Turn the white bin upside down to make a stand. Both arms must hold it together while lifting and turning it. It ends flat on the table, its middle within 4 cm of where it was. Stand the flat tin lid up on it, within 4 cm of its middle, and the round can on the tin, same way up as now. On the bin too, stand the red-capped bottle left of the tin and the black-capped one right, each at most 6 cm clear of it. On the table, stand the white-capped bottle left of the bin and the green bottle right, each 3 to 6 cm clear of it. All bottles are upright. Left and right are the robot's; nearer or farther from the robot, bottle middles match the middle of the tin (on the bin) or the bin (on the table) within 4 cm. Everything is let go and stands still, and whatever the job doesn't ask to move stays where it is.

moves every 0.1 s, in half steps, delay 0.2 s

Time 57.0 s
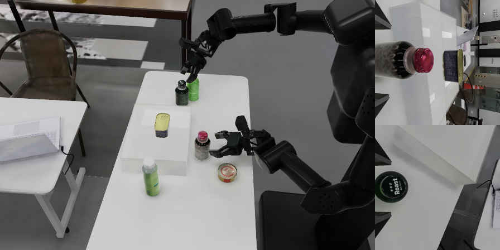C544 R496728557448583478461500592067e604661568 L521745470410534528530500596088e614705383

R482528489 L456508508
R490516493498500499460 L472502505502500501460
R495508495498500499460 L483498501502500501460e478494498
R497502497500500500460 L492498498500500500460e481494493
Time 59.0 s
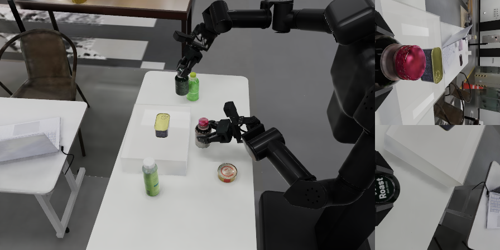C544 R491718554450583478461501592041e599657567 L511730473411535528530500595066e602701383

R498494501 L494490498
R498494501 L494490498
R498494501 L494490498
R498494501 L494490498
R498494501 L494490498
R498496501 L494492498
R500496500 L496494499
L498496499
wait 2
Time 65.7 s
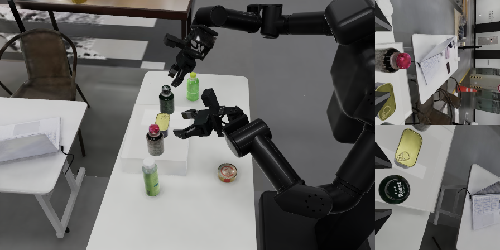C544 R483701517445583488478500598059e584655553 L489698452410533528530500595083e587687367

L500506500
hold
hold
hold
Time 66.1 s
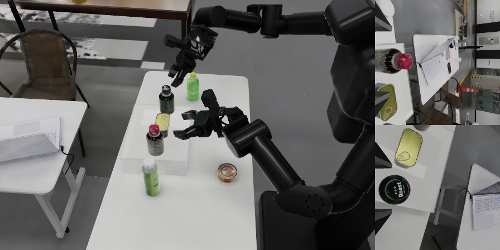C544 R483701517445583488478500598059e585656553 L489699451410534528530500596083e587687367

R517516519500506506500
R532530540501512513500
R536538541500510506500
R539540540500512506508
R540536542499514512508
R548546551501514511506
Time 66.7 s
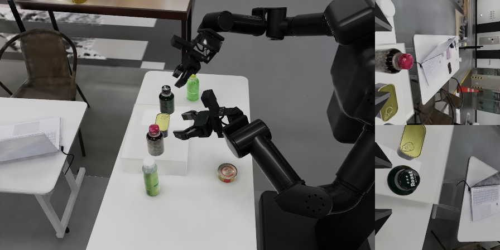C544 R487705523439579492485498599060e593661559 L489700452410534528530500596083e587687367

R549548553501514511506
R548546551501516513505
R548548551501516511500
R551550549501514511506
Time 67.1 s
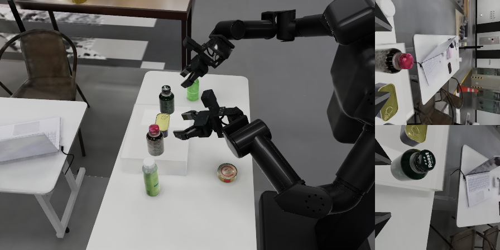C544 R493711530431573497493498600067e604667566 L489700452410534528530500596083e587687367

R550548551503514511505
R551550549502514509500
R551548548501516511506
R550546551501516513506
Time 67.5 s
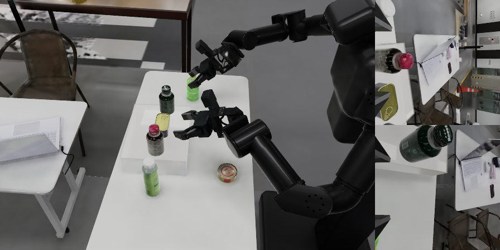C544 R502719541424564506506497600074e620670571 L489700452410534528530500596083e587687367

R551550548502514509500
R549550547502514509505
R546542544501514511500e549514497
R543540539500512508500e543514495
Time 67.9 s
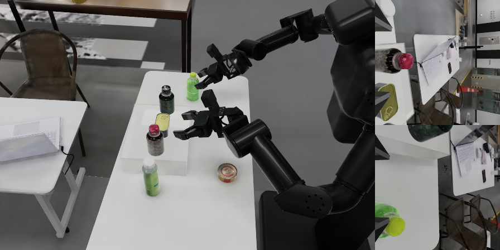C544 R510727551419556515517498599080e631671574 L489700452410534528530500596083e587687367

R527530522499508502500
R520524516499506502500
R515516519500506506500
R519522520501506504500
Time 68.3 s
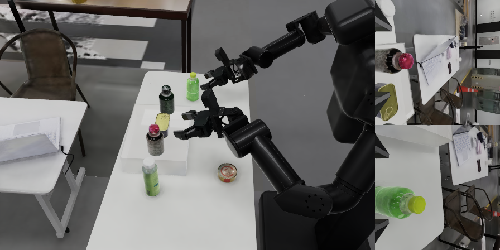C544 R516732557417551521524499597083e638673573 L489700452410534528530500596083e587687367

R517520515
R511514511499504502500
R508508508
R502510507
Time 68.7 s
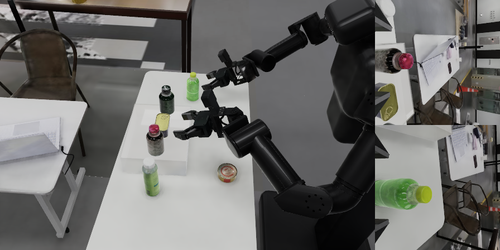C544 R518735560416549524527500596083e640674573 L489700452410534528530500596083e587687367

R495510509
R493510510499502502500
R493508509
R496506505
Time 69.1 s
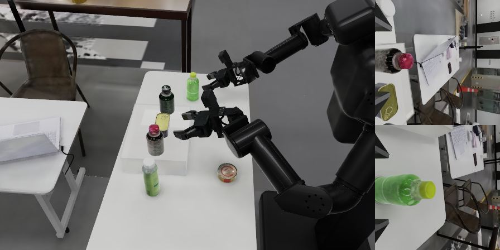C544 R519737562416548525528500596083e641675572 L489700452410534528530500596083e587687367

hold
hold
hold
hold
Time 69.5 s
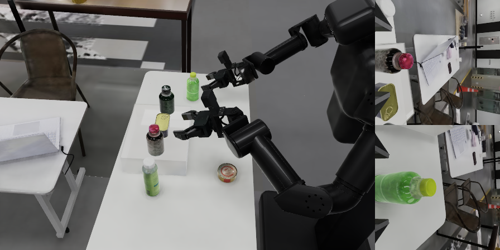C544 R518738563416547525529500596083e640676571 L489700452410534528530500596083e587687367

R474512505
R449528513
R460520510
R462516510
R453522514
R453524512
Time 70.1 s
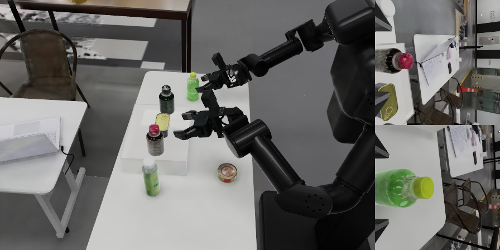C544 R511742565416547525529501596083e635680567 L489700452410534528530500596084e587687367

R460516510
R478510506500502500460
R489504503500502500460
R496502501500500500460
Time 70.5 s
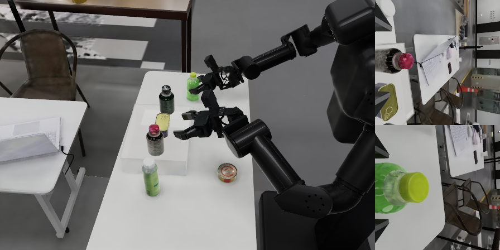C544 R503746567416547525529501596079e628684563 L489700452410534528530500596084e587687367

R500502500500500500460
R502502501501500498460
R502502501501500498460
R502494501500500500460
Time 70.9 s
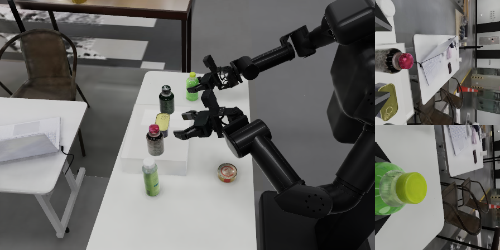C544 R502746567415547526529501596060e627684562 L489700452410534528530500596084e587687367

R502488501
R502474501
R499460504
R496454505
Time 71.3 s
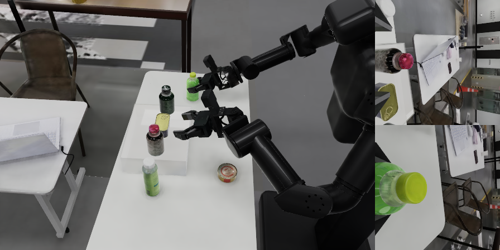C544 R503746567416548525529501596059e628684563 L489700452410534528530500596084e587687367

R496458505
R497468503
R496474505
R496484505
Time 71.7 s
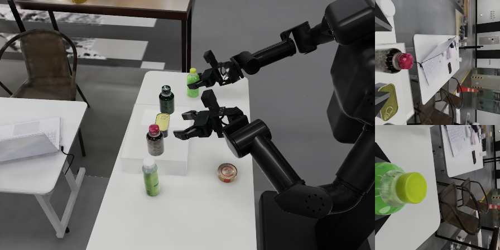C544 R503740567416548525529501596059e629681565 L489700452410534528530500596084e587687367

R496488505
R497492503
R497490503
R497490503
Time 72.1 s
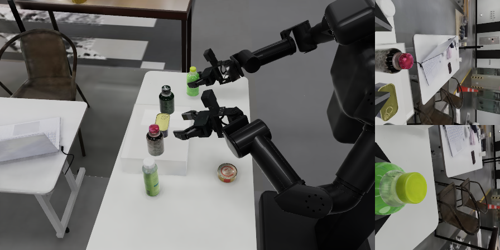C544 R503738567416548525529501596059e629680566 L489700452410534528530500596084e587687367

R497490503
R497492503
R497492503
R499492504
R499494504
R499494504
R498496501
R498494501
R497494503
R498494501
R498494501
R498494501
R498494501
R498494501
R498496501
R499498502
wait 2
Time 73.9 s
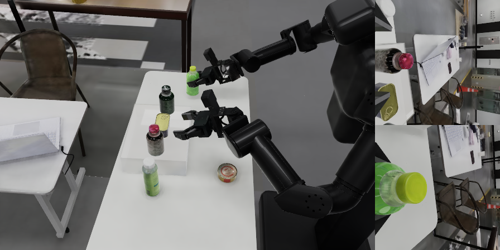C544 R502737567416547526529501596059e628680566 L489700452410534528530500596084e587687367

R475494485
R451490466
R453488462
R453496462
R446506462
R439506450
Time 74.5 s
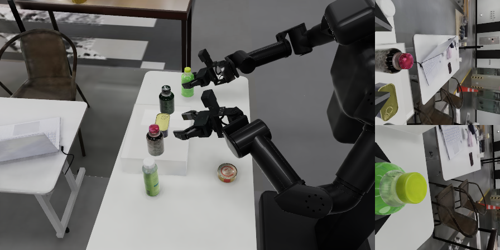C544 R495736562416547526529500596058e622682562 L489700452410534528530500596084e587687367

R436504447
R435506449
R450504457
R467520470
